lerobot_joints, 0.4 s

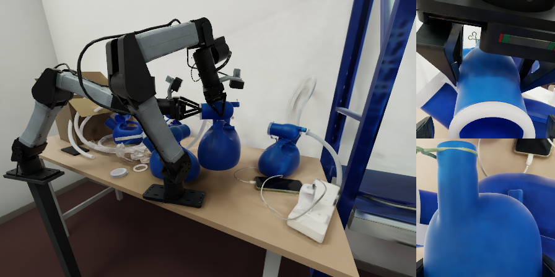R joints -29 65 84 -89 7 45, 165 -426 269, 24 -27 -93, -95 -28 -17, 65. L joints -79 129 106 21 -6 -1, 144 -350 274, 29 -95 -4, -96 -30 1, 76. Camera -431 -527 369, 92 22 -33, 23 -97 0
{"right_j1.pos": -28.8, "right_j2.pos": 64.5, "right_j3.pos": 84.4, "right_j4.pos": -89.5, "right_j5.pos": 7.1, "right_j6.pos": 45.0, "right_grip.pos": 67, "left_j1.pos": -79.5, "left_j2.pos": 128.6, "left_j3.pos": 105.8, "left_j4.pos": 20.6, "left_j5.pos": -6.5, "left_j6.pos": -0.7, "left_grip.pos": 78}

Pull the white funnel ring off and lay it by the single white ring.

{"right_j1.pos": -28.8, "right_j2.pos": 64.5, "right_j3.pos": 84.4, "right_j4.pos": -89.5, "right_j5.pos": 7.1, "right_j6.pos": 45.0, "right_grip.pos": 25, "left_j1.pos": -79.4, "left_j2.pos": 130.5, "left_j3.pos": 106.3, "left_j4.pos": 21.9, "left_j5.pos": -6.0, "left_j6.pos": -0.1, "left_grip.pos": 79}
